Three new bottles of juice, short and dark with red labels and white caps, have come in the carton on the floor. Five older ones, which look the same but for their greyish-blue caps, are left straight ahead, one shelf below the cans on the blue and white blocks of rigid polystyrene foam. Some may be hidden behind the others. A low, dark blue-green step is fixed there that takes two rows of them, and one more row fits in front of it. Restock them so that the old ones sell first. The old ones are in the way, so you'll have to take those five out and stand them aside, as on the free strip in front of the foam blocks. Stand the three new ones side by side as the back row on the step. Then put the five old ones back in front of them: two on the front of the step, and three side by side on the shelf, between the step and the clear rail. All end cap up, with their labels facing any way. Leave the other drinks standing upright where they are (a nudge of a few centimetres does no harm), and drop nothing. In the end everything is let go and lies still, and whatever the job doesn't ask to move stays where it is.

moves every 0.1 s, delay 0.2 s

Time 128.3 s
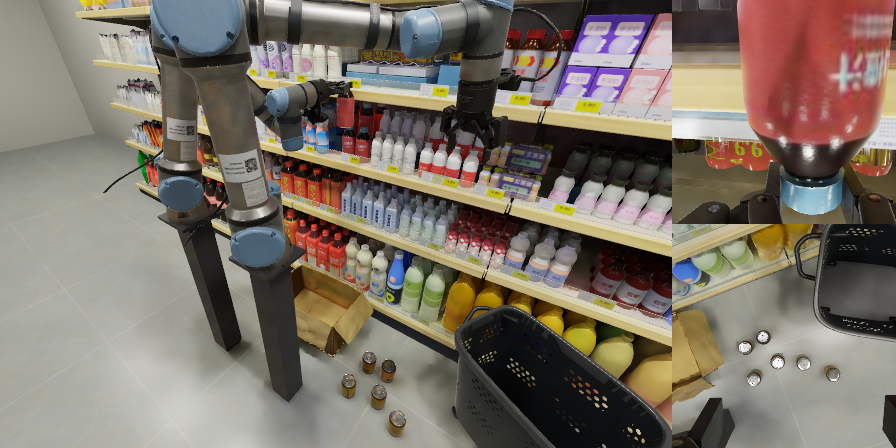C533 R577566421514599510557500417088 L508543545570494571429500570033

L457549531500494500490
L464545535500494500490
L471541539501495500490
L492528544501495500490
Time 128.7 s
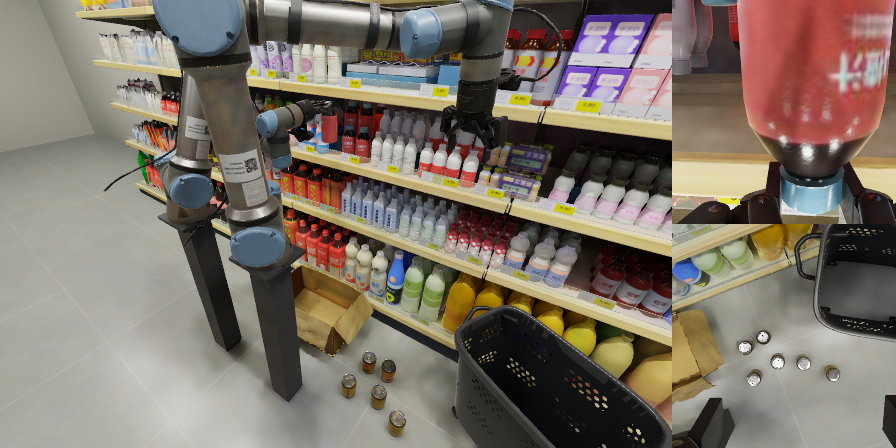C533 R577566421514599510557500417088 L493561557565494576424500565033

L507519547500496500490
L523506547500496500490
L526503545500497500490
L528499541500497500490
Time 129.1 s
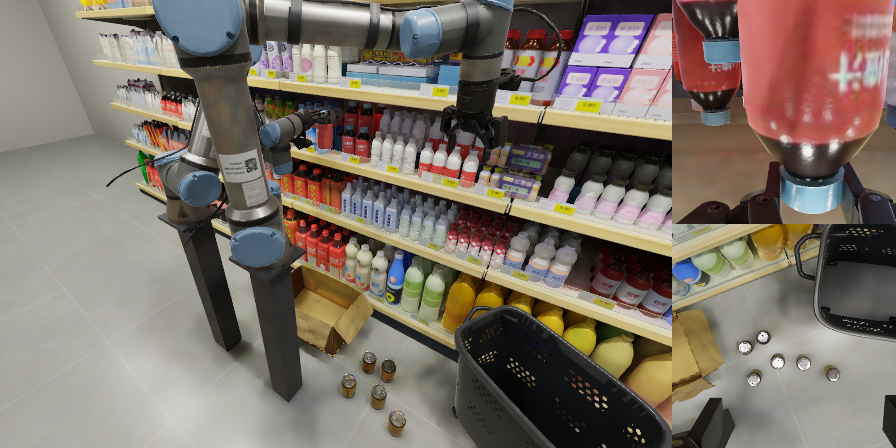C533 R577566421514599510557500417088 L491571573560493580420500560033

L527499539500497500490
L518508528
L511517517
L503526506
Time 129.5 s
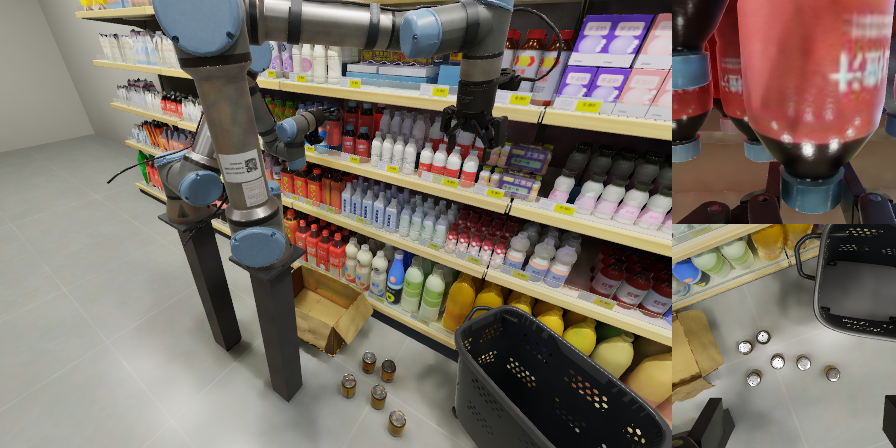C533 R577566421514599510557500417088 L500572588557494582418500557033

L502528502
L500527500
L500525500
L500514500
